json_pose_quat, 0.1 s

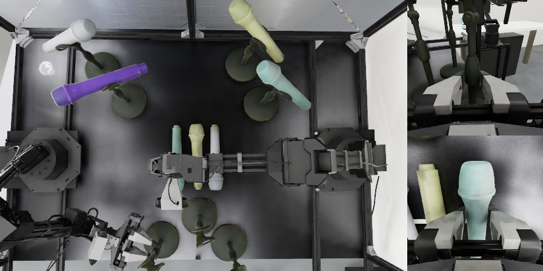R -29 62 21, -7 0 -100, -1 100 0, 33. L -260 113 121, -34 -94 0, -94 34 0, 24. Camera 4 -14 927, 8 -1 -100, 0 -100 1
{"right": {"position": [-0.029, 0.062, 0.021], "rotation": [0.037, 0.004, -0.999, -0.002], "gripper": 0.033}, "left": {"position": [-0.260, 0.113, 0.121], "rotation": [0.580, 0.405, -0.579, 0.407], "gripper": 0.024}}

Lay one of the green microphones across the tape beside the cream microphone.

{"right": {"position": [-0.026, 0.061, 0.021], "rotation": [0.034, 0.003, -0.999, 0.001], "gripper": 0.000}, "left": {"gripper": 0.000}}
